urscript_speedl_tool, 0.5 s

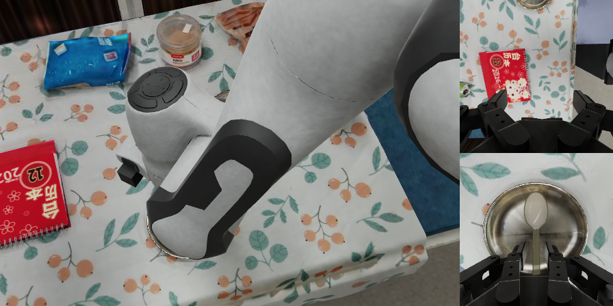R -44 782 322, 9 99 -5, 49 0 87, 26. L -292 505 256, -1 100 -1, 23 -1 -97, 85. Camera 814, 1 87 49, 100 -1 0

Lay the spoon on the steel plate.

speedl(in_tool([-0.011, 0.000, -0.105, 0.00, 0.03, 0.00]), a=5) # right
rq_move(176) # right
speedl(in_tool([0.000, 0.000, 0.000, 0.00, 0.00, 0.00]), a=5) # left
rq_move(0) # left
